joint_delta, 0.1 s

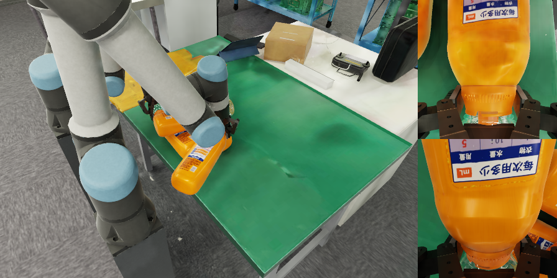R joints -188 -85 146 -161 -82 144, 390 -132 130, 20 12 -97, -48 88 1, 50. L joints -205 -61 155 -194 -110 63, 311 163 39, 1 -37 -93, -100 -1 0, 50. Camera -57 -705 801, 41 59 -70, 82 -57 0

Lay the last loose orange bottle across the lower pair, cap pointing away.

R528529472487474632461 L500500500500500500461
